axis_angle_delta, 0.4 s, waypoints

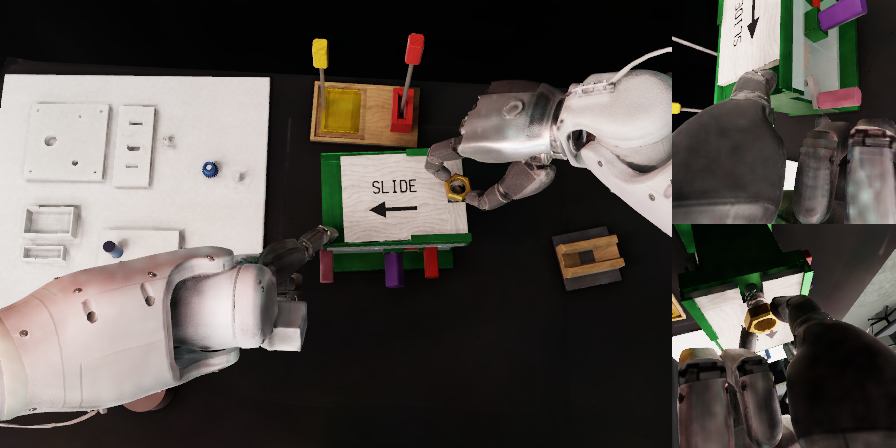R 483 -91 181, -21 21 -96, -70 -71 0, 26, tips -43 -80 197, -39 -112 197, -20 -78 101, 0 -78 92, 18 -85 81. L 419 69 121, 32 -83 -46, -17 42 -89, 58, tips -56 66 198, -53 134 198, -20 76 99, 0 77 93, 18 84 83. Camera 248 51 965, 24 0 -97, 0 -100 0

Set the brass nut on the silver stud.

right position: 0.1 0.1 -1.0; rotation: 0.86 -0.34 0.38 0.3; gripper: 1.4; thumb: 0.0 0.0 0.0; middle: 0.0 0.0 0.0
left position: 0.0 0.0 0.0; rotation: -0.40 0.68 0.62 0.1; gripper: 6.0; thumb: 0.0 0.1 0.0; index: 0.0 -0.1 0.0
